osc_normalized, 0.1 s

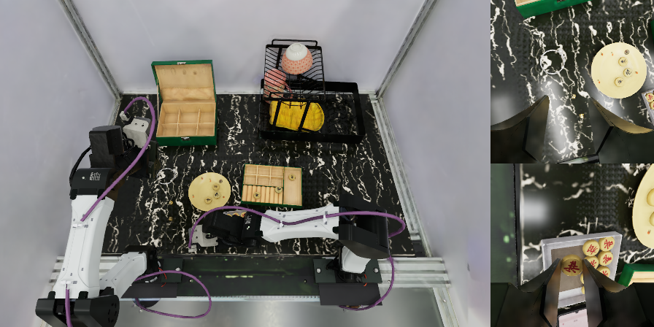R 102 62 60, 21 46 -86, 94 14 30, 25. L 255 279 245, 73 -19 -66, -25 -97 0, 45. Camera -163 -6 950, 51 1 -86, 0 -100 -1

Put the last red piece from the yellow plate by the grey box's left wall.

[0.003, -0.001, -0.002, 0.000, 0.000, 0.000, 0.66, 0.000, 0.000, 0.000, 0.000, 0.000, 0.000, -0.08]
